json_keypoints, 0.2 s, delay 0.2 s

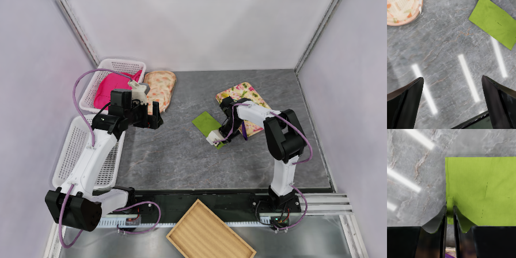R 298 -131 8, -20 27 -94, 78 63 1, 9. L 297 197 212, 63 -38 -68, -32 -92 21, 85. Camera -158 11 940, 49 2 -87, -1 -100 -3
{"right": {"points": [321.8, -163.6, 121.0, 286.5, -140.3, 7.8, 308.6, -122.3, 8.2]}, "left": {"points": [220.9, 241.7, 293.5, 279.6, 148.0, 223.2, 313.6, 245.2, 201.0]}}

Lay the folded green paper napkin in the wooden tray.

{"right": {"points": [319.1, -164.2, 138.6, 283.5, -139.5, 26.3, 298.9, -126.8, 26.0]}, "left": {"points": [220.8, 241.7, 293.6, 279.5, 147.9, 223.3, 313.6, 245.1, 201.1]}}
